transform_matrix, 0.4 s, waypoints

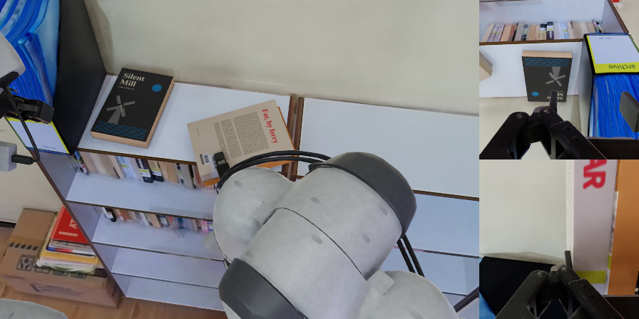R 460 55 321, 90 43 4, 8 -10 -99, 52. L 354 366 564, 46 1 -89, 3 100 2, 65. Camera -102 -70 1210, 54 8 -84, 15 -99 0
right matrix: 0.419 0.084 0.904 0.460 -0.900 -0.097 0.425 0.055 0.123 -0.992 0.035 0.321; gripper: 0.052
left matrix: -0.886 0.032 0.462 0.354 0.040 0.999 0.008 0.366 -0.462 0.025 -0.887 0.564; gripper: 0.065

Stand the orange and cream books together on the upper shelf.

right matrix: 0.233 0.362 0.902 0.463 -0.927 -0.197 0.319 -0.015 0.293 -0.911 0.290 0.355; gripper: 0.012
left matrix: -0.910 0.242 0.336 0.395 0.283 0.956 0.077 0.345 -0.303 0.165 -0.939 0.537; gripper: 0.005
